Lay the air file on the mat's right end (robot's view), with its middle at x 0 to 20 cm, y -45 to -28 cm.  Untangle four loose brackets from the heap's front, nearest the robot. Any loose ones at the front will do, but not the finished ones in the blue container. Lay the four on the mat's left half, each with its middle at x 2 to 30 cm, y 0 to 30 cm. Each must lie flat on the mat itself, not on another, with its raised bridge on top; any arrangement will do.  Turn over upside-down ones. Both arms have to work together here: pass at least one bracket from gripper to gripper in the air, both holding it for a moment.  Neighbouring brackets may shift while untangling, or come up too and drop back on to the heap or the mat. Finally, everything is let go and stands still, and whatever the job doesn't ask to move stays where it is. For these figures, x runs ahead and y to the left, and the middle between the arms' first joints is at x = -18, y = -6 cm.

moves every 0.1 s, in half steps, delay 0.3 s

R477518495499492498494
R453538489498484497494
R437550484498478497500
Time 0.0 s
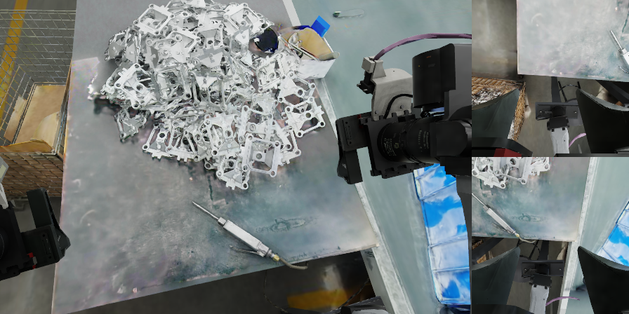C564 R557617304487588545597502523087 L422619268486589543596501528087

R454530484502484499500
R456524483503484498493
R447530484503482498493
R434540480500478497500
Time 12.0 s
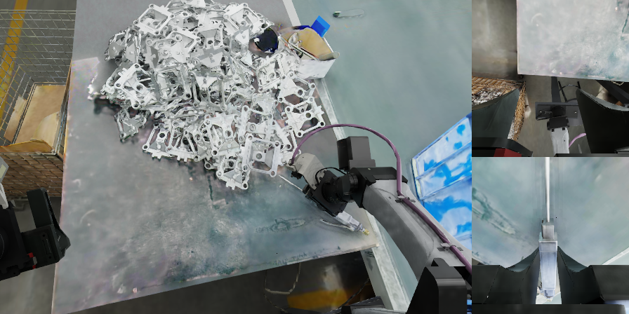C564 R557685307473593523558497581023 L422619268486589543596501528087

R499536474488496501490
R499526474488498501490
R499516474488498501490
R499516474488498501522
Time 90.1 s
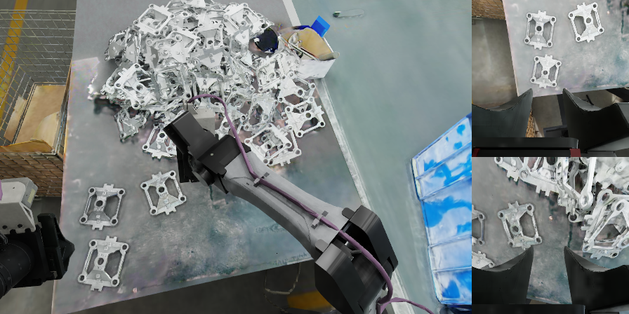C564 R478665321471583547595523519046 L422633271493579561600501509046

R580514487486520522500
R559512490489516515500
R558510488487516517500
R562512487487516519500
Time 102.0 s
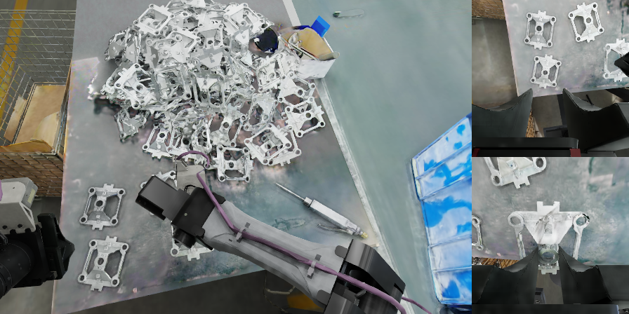C564 R474672285483594529598513516027 L422633271493579561600501509046

R461542491505496487490
R468540493505496487490
R482554496505498489490
R493560507507502495490
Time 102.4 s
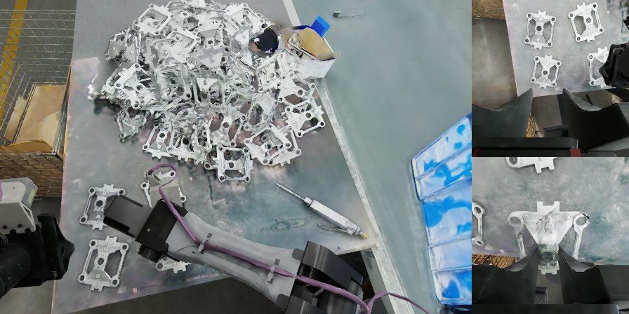C564 R465676279488595528597506523027 L422633271493579561600501509046

R496562515506504498490
R515574507504504492490
R519576506502504489490
R519570506502504489490
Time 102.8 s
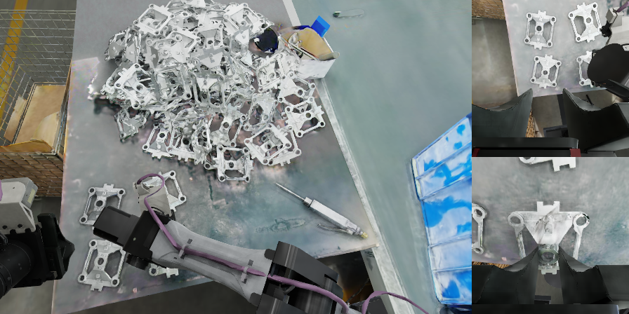C564 R460683277488595528596505526027 L422633271493579561600501509046

R516550506503502490490
R517546507503504490490
R517546507503504490490
R517544507501504492490
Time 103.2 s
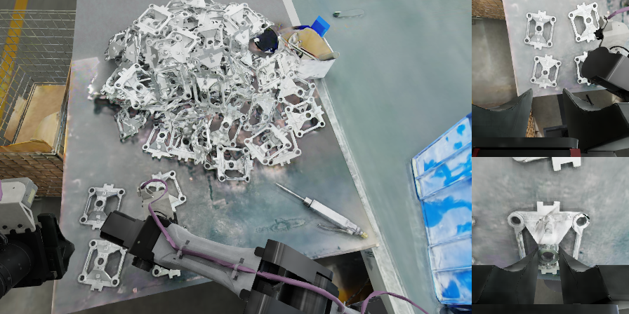C564 R460689277488595528596504526027 L422633271493579561600501509046

R517534507500504490490
R517524507500504490490
R517524507501504492520
R516524506501504492520
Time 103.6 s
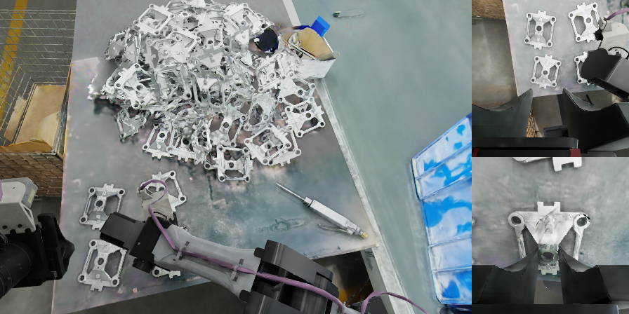C564 R460689277488595529596504526027 L422633271493579561600501509046

R517524507501504492517
R517524507501504492500
R516524506501504492500
R516524506501504492500
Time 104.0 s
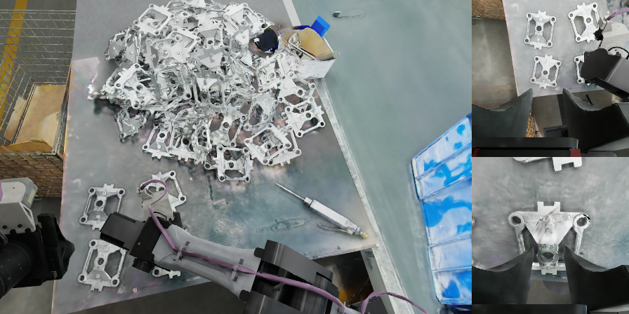C564 R460689277488595529596504526045 L422633271493579561600501509046

R516524506501504492500
R517488507501504492500
R517450507501504492500
R510412510504502495500
R493382517506502505500
R513376532513498511500
R545376542518494514500
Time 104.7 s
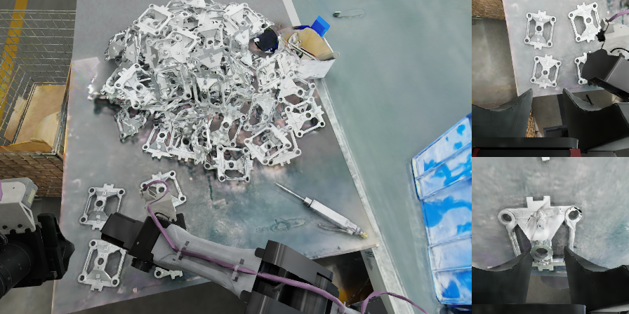C564 R465686276496596526597497526045 L422633271493579561600501509046

R567390546519492513500
R586416544520490508500
R585442540518490504500
R587456536517488500500
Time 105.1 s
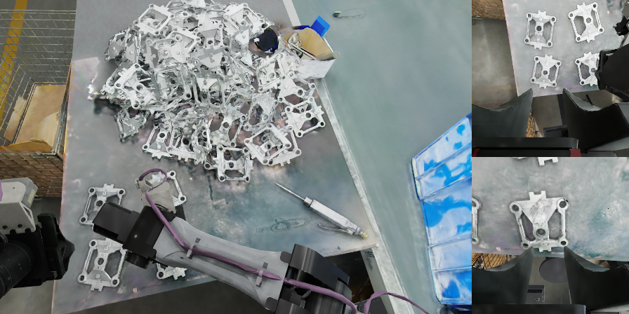C564 R467672278491595529596501527045 L422633271493579561600501509046

R586454537517488500500
R583448537518486502500
R583448537517486503500
R583448534517486503500
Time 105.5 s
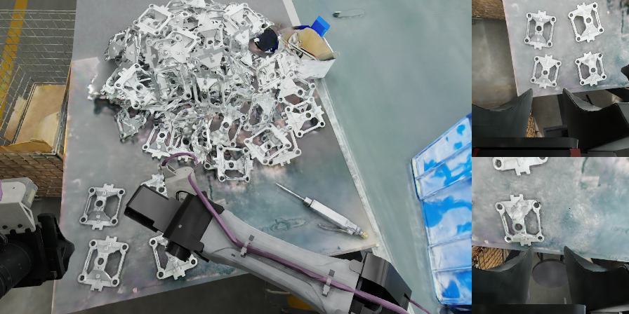C564 R480664283486593535595503530045 L422633271493579561600501509046

R584452531516486501500
R581454528516484501500
R580456526514484502500
R576458524512484503500
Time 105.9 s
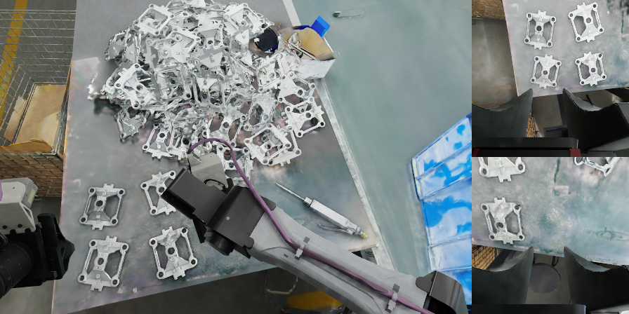C564 R493656289483590541594502534045 L422633271493579561600501509046

R575458523512482503500
R574458521512482503500
R570462519511482502500
R548472512508484501500
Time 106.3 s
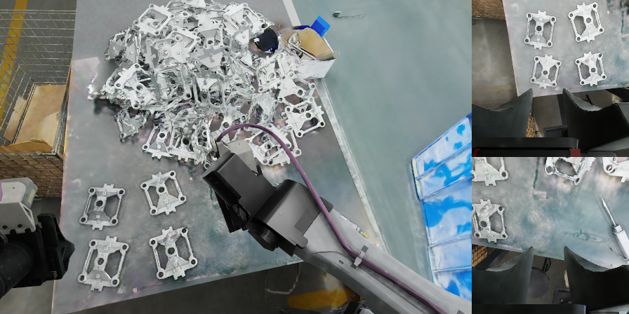C564 R506650294480586546593502538045 L422633271493579561600501509046

R539478507506484501500
R535484504504486502500
R535484504504488502500
R531484502504488502500
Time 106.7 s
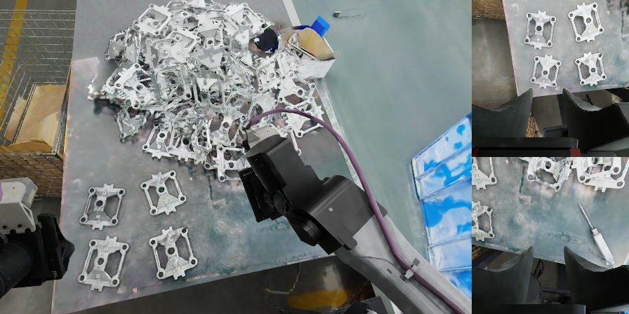C564 R517644298476583551591501541045 L422633271493579561600501509046

R524486500503488500500
R520488498503490500500
R519490496503490500500
R519488496503492500500
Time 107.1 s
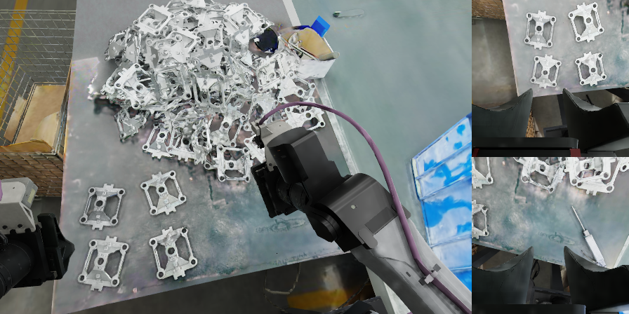C564 R522641300474581552589501545045 L422633271493579561600501509046

R519490496501494502500
R519490496501494502500
R514492495501494502500
R507492493501494502500
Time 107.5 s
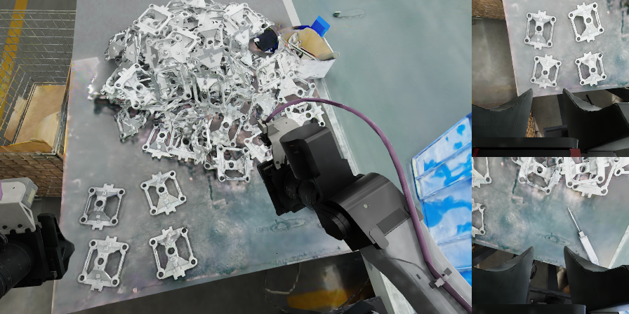C564 R524640301473580553589500546045 L422633271493579561600501509046

R504496492
R504496492
R504496492
R504496492
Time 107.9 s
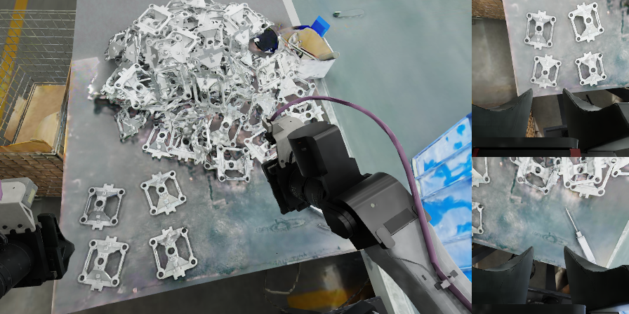C564 R526640301472580553588500548045 L422633271493579561600501509046

R505496494
R505496494
R505496494
R505498494
R504498495
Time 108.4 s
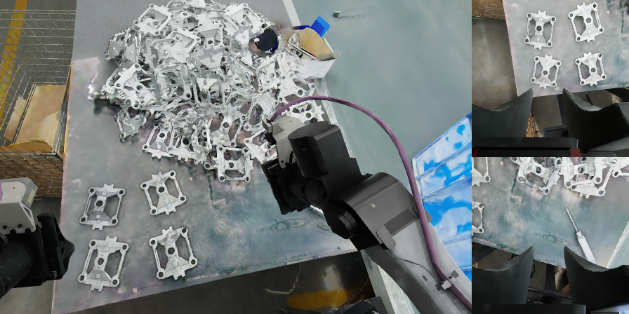C564 R526639301471580553588500548045 L422633271493579561600501509046

R504498495
R504500495
R504500495
R504500495
R504500495
R504500495
R504500495
R502500496
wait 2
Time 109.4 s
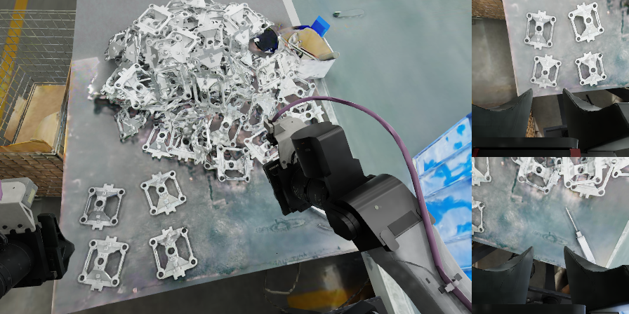C564 R526639301471580553587500548045 L422633271493579561600501509046

hold
hold
hold
hold
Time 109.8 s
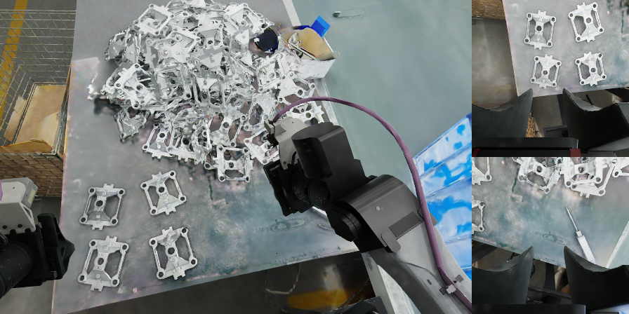C564 R526639300470580552587500549045 L422633271493579561600501509046

hold
hold
hold
hold
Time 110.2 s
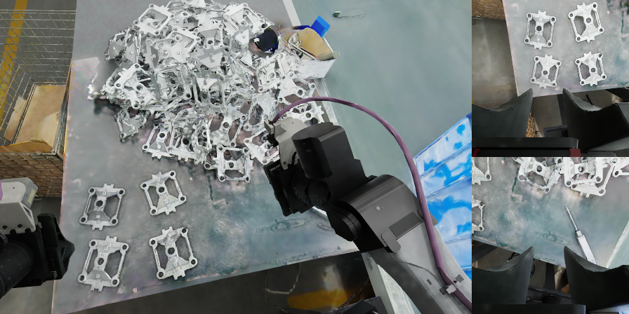C564 R526639300470580552587500549045 L422633271493579561600501509046

hold
hold
hold
hold
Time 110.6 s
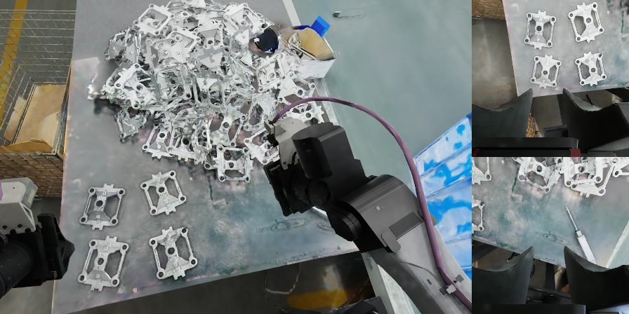C564 R526639300470580552587500549045 L422633271493579561600501509046

done
